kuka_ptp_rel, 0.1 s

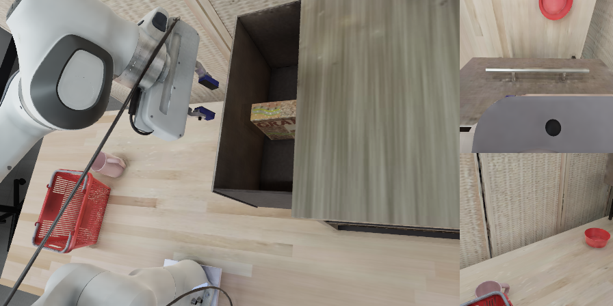R joints -5 -26 -16 -132 -27 112 -56, 391 -230 433, 1 -33 -94, 100 1 0, 51. Camera 151 -500 869, 27 42 -87, 13 -91 -40

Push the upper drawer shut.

PTP_REL {A1 -0.40, A2 0.82, A3 -1.13, A4 0.84, A5 -0.12, A6 0.60, A7 -1.37}
GRIP(52.4)
